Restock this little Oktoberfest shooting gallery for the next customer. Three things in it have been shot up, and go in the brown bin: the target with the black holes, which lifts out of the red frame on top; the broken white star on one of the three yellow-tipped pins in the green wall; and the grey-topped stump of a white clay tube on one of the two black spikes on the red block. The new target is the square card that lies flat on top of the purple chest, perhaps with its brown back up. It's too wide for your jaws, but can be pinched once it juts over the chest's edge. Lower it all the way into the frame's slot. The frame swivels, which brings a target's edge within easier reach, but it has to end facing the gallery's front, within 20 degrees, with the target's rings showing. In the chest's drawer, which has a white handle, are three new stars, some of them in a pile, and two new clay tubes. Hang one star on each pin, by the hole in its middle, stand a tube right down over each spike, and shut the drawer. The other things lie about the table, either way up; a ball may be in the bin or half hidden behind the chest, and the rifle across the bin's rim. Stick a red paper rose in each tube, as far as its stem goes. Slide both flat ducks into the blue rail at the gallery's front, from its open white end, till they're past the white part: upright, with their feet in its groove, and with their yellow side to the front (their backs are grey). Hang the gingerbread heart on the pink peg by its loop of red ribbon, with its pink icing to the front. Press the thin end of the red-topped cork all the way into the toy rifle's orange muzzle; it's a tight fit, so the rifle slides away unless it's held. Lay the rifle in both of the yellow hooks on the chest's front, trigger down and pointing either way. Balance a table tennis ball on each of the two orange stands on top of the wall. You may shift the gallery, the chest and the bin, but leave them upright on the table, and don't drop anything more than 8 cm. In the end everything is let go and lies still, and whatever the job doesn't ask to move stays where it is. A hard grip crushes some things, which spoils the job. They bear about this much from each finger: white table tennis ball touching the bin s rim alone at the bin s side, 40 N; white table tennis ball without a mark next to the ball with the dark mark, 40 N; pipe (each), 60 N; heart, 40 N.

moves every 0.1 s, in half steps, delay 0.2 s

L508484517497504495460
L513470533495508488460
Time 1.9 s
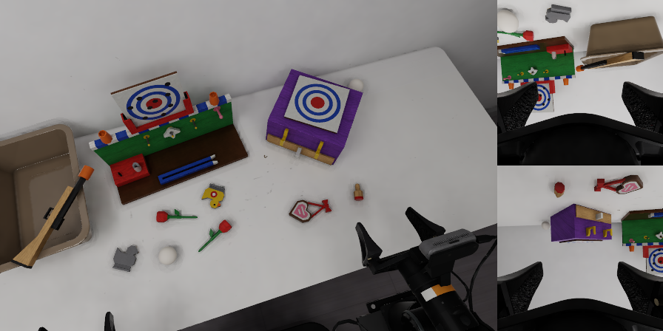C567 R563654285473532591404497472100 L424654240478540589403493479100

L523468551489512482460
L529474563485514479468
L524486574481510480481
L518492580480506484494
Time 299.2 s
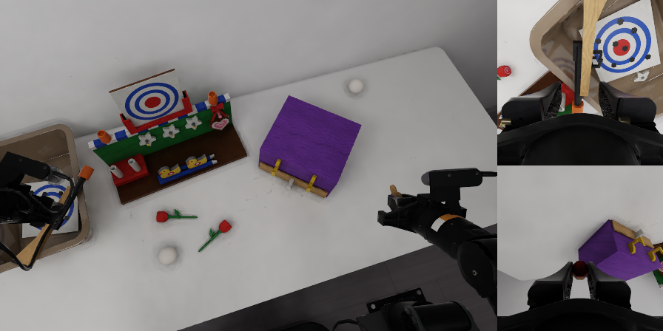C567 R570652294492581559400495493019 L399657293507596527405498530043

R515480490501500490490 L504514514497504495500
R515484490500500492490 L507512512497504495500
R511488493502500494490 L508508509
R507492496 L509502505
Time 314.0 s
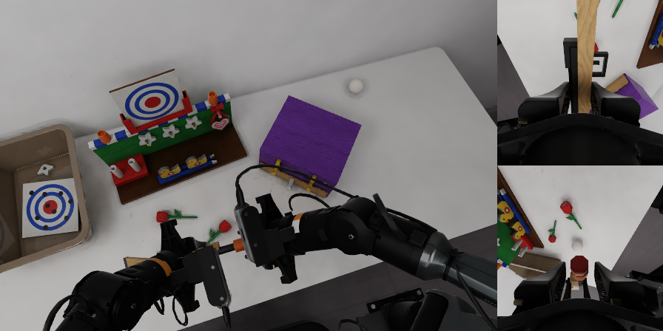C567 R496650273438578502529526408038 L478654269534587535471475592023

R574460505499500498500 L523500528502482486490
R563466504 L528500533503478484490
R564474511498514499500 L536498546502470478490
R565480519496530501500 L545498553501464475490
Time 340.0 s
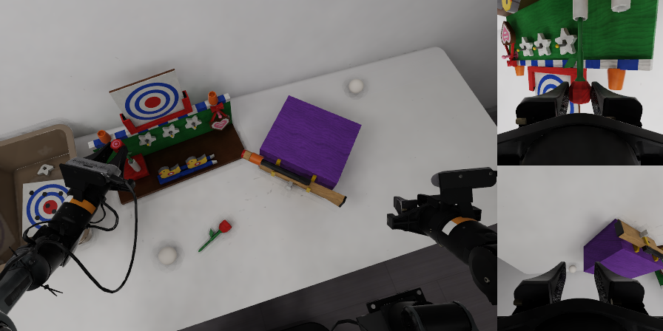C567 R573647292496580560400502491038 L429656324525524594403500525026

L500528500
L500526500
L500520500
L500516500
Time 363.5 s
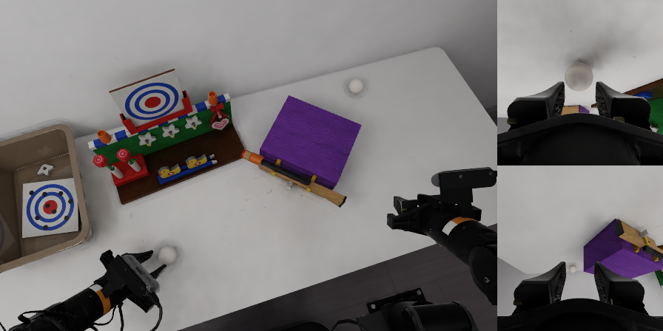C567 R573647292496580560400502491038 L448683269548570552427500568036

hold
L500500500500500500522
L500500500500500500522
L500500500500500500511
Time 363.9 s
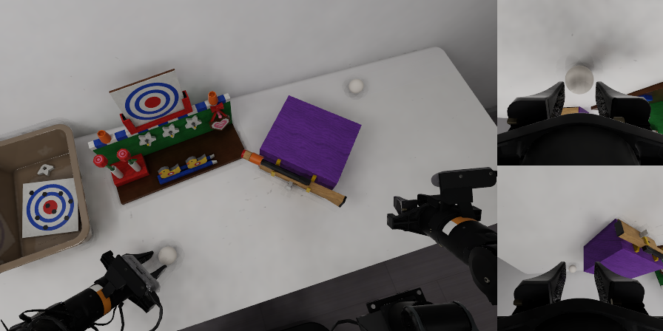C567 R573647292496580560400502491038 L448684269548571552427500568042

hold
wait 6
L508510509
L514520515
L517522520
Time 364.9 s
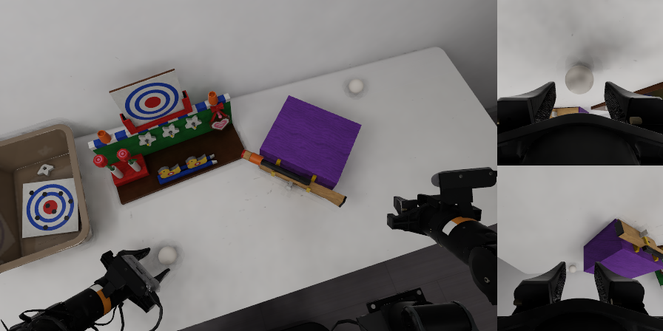C567 R573647292496580560400502491038 L449684269548571552426501568057

L514518523
L508508523
L506506521
L506504521
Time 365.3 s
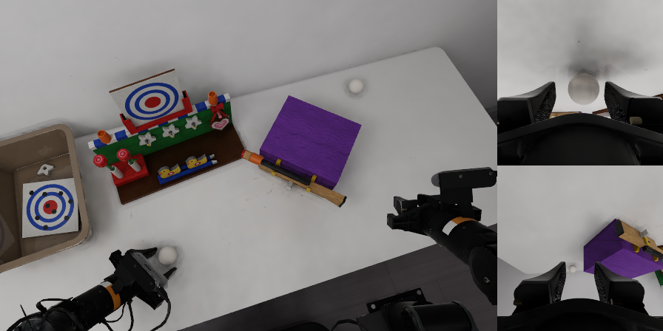C567 R573647292496580560400502491038 L451688269549571550426503567057

L508506521
L508506521
L508506521
L505502518
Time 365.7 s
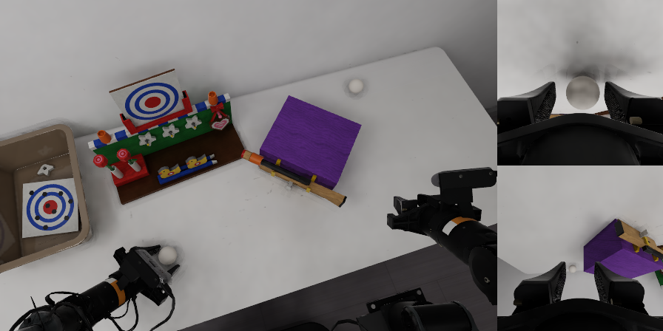C567 R573647292496580560400502491038 L452690271548572550426503567057

L504498516
L502496513
L503494511
L501492511
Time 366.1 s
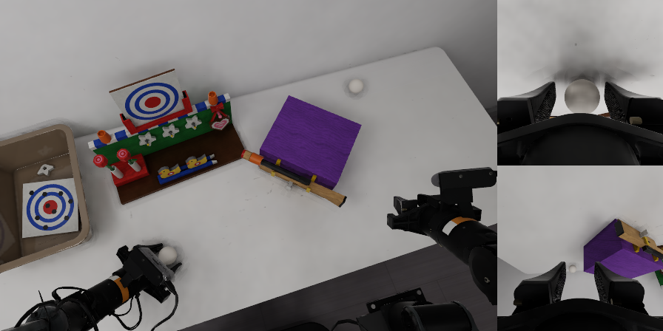C567 R573647292496580560400502491038 L453692272548572550426503567057

L501492511
L502494509
L502494507
L503496503
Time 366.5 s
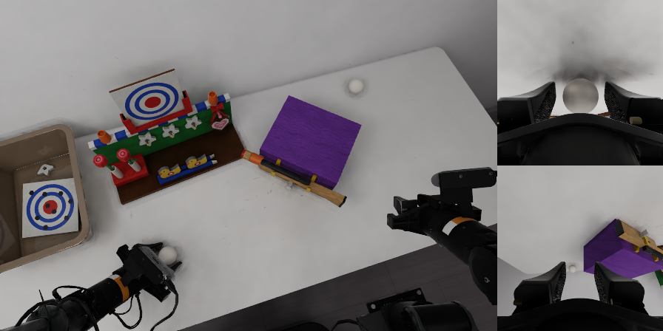C567 R573647292496580560400502491038 L453692273548572551426502567057

hold
L502498501502500501495
L502498501502500501495
L500498500502500501492
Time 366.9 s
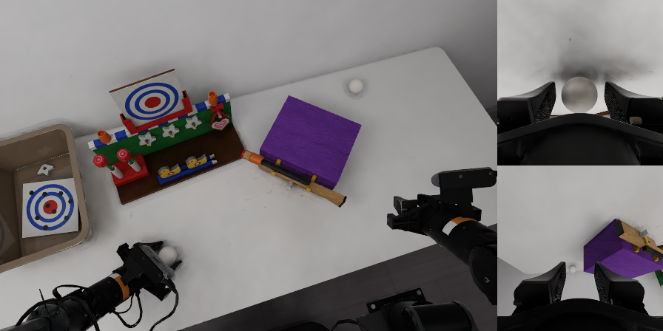C567 R573647292496580560400502491038 L453691274548571551426501567057

L500498500501498498492
L501500498500498500492
L499500498500498500492
L499502498498500499492
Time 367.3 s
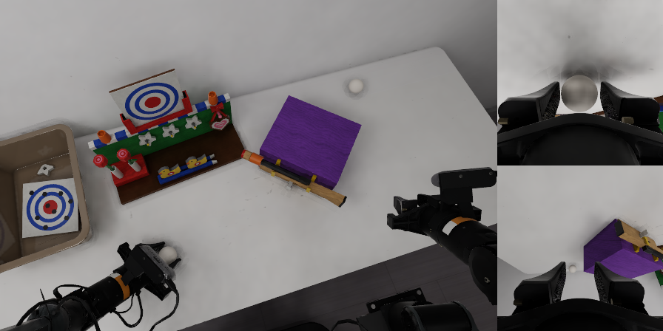C567 R573647292496580560400502491038 L453691274548571552426500568046

L499502496498500499492
L499502496498500499492
L501502496498500499495
L501502496500502500495
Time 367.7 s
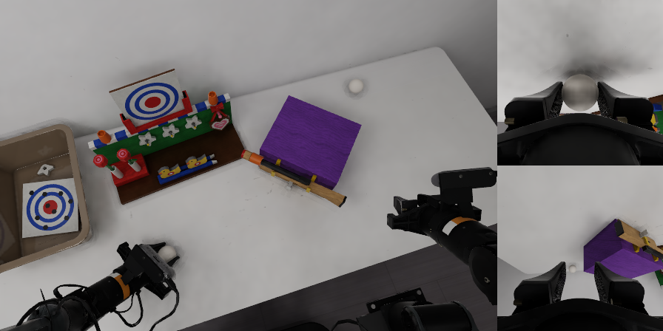C567 R573647292496580560400502491038 L453691274548571552426500567039

L501502496500502500506
hold
hold
hold
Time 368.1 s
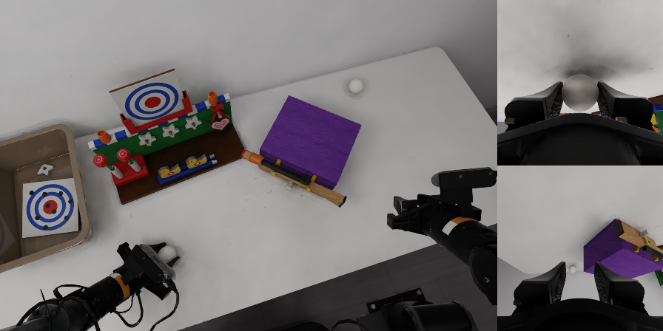C567 R573647292496580560400502491038 L453691274548571552426500567039

hold
L498476499
L496452499498498501500
L485428516501492498500
L475420534505484497500
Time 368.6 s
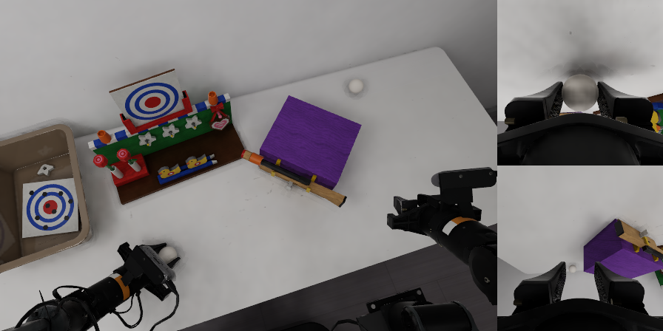C567 R573647292496580560400502491038 L454690274549570552427500568039

L459416569514476494500
L445412594521470492500
L437412608524468488500
L433410612525468487500
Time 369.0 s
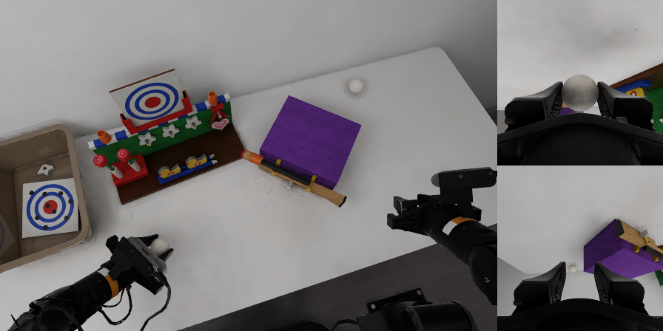C567 R573647292496580560400502491038 L451677279547567557423500563039

L433410614525472485500
L433410614526474483500
L433416612524476482500
L433418612524478482500
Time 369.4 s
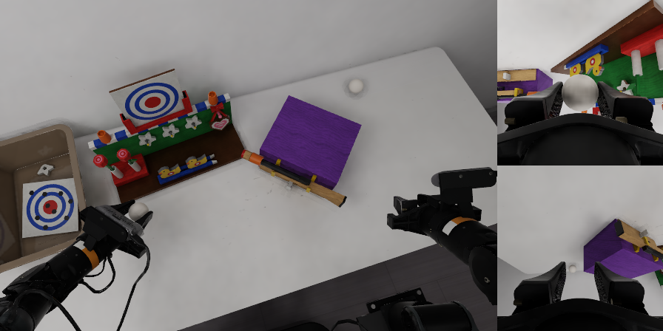C567 R573647292496580560400502491038 L441664296541556572414497551039

L433418614524482482500
L435418614526486483500
L438420609526488483500
L443422606528490483500
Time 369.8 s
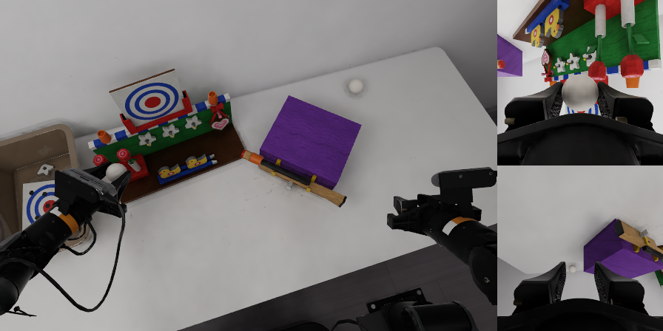C567 R573647292496580560400502491038 L431653313537543582409499542039

L454440586525492487500
L464458566522494488500
L471474548517496491500
L476478539516496494500
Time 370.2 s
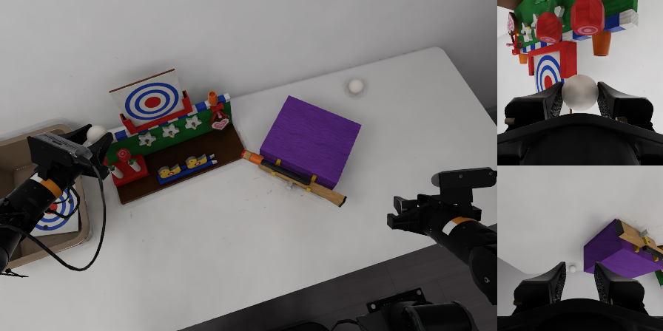C567 R573647292496580560400502491038 L424644328537530588408500539039

L482486526511496497500
L487492517509496498500
L488498511507496498500
L491500510507496498500
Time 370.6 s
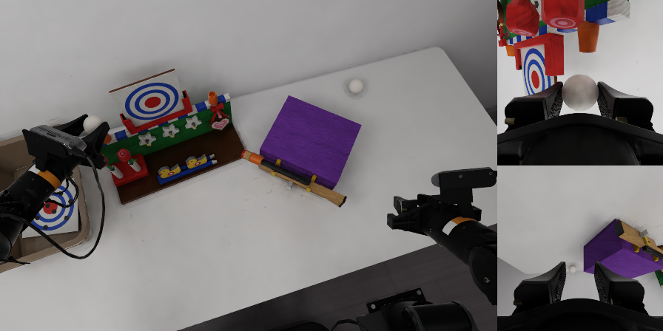C567 R573647292496580560400502491038 L421644333537523590407501538039

L491502508
L491504508
L492502506
L493500504
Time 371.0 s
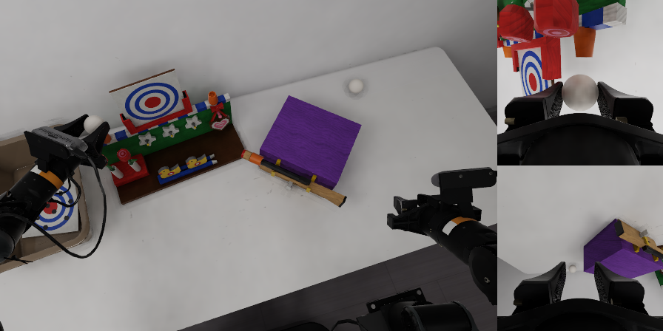C567 R573647292496580560400502491038 L420645334537521591407500537039

L494496505
L494494505
L494494505
L494494505
L495496503
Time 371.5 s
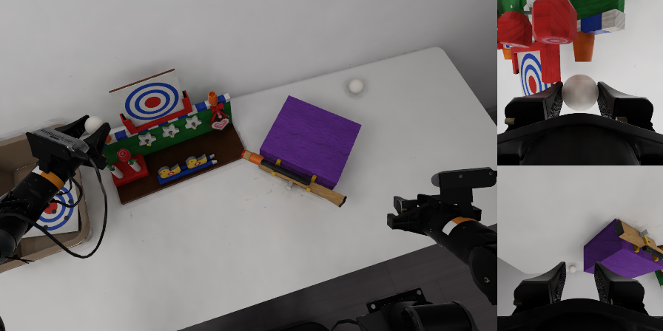C567 R573647292496580560400502491038 L420646334537521591407500537039

L495496503
L498496501
hold
hold
